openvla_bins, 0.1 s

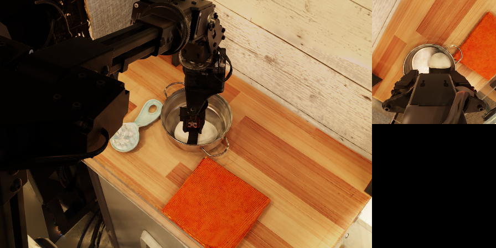R 10 -22 666, 1 56 83, -7 83 -56, 51. Camera 600, 0 -56 -83

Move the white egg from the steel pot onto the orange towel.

128 128 128 128 128 128 229
